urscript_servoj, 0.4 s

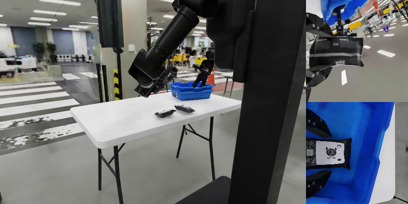R joints -38 -38 23 -63 -44 66 1, 556 -422 60, 39 0 -92, 1 -100 0, 84. L joints -26 32 -51 -78 94 21 -51, 432 -41 257, 23 -93 30, -48 16 86, 65. Camera -535 808 403, 79 -55 -27, -57 -82 0
servoj([-0.6699, -0.6617, 0.4096, -1.1073, -0.7622, 1.1555, 0.0108]) # right
rq_move(47) # right
servoj([-0.4536, 0.5624, -0.8938, -1.3669, 1.6382, 0.3670, -0.8965]) # left
rq_move(94) # left

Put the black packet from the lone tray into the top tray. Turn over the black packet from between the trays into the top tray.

servoj([-0.6761, -0.6762, 0.3916, -1.1448, -0.7846, 1.2045, -0.0042]) # right
rq_move(42) # right
servoj([-0.4563, 0.5602, -0.8935, -1.3663, 1.6380, 0.3690, -0.8974]) # left
rq_move(192) # left
